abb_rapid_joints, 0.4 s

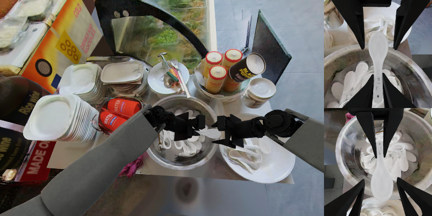R joints -60 -35 89 70 -37 -9 45, 633 -23 170, 1 70 -72, 100 -2 0, 60. L joints 48 33 -69 -68 22 8 55, 636 45 163, 0 -71 -70, -100 0 0, 15. Torso joints -142. Base. Camera 467 89 737, 42 17 -89, 11 -98 -14
T_ROB_R: MoveAbsJ [-59.8,-34.6,89.1,70.1,-37.0,-8.6,44.8], vmax, fine, tool0;
T_ROB_R: g_MoveTo 60.3;
T_ROB_L: MoveAbsJ [47.6,33.5,-69.4,-67.5,21.9,8.4,54.7], vmax, fine, tool0;
T_ROB_L: g_MoveTo 15.1;
Set_torso [-142.3];
Set_base [0.0,0.0,0.0];

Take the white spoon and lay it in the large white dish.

T_ROB_R: MoveAbsJ [-59.6,-34.3,89.1,69.7,-37.0,-8.4,44.7], vmax, fine, tool0;
T_ROB_R: g_MoveTo 45.7;
T_ROB_L: g_MoveTo 7.5;
Set_base [-0.1,0.0,0.0];
